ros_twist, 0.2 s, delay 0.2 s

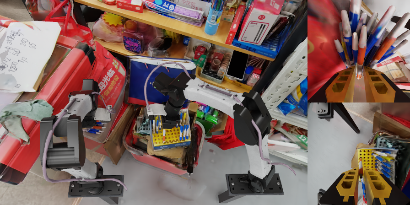R 217 41 95, -28 29 -91, 96 15 -25, 9. L 259 376 49, 8 33 -94, -97 -18 -15, 15. Camera -158 87 959, 49 0 -87, -1 -100 0

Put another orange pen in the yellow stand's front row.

right_twist: {linear: {x: -0.002, y: 0.007, z: -0.038}, angular: {x: -0.01, y: 0.09, z: 0.04}}
right_gripper: {position: 0.005}
left_twist: {linear: {x: -0.002, y: 0.001, z: 0.000}, angular: {x: 0.00, y: 0.00, z: 0.00}}
left_gripper: {position: 0.003}
